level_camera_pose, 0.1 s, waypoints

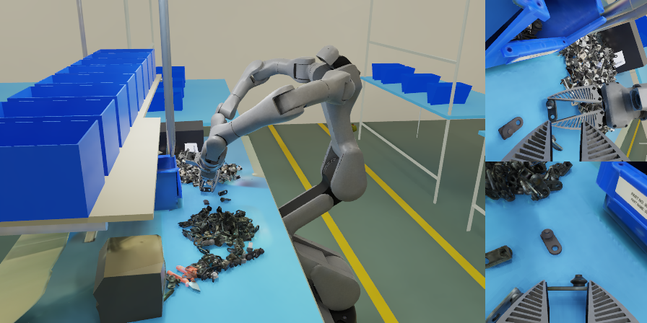R -164 812 1865, -15 77 -62, -97 0 25, 46. L -154 696 1753, -15 57 81, 25 -77 59, 34. Camera 841, 0 34 94, 100 0 0
R459703716485577438403500525046 L461674688485557581525423559034

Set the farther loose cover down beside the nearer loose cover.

R459704717485577438403500524036 L462672687486562577528428564034
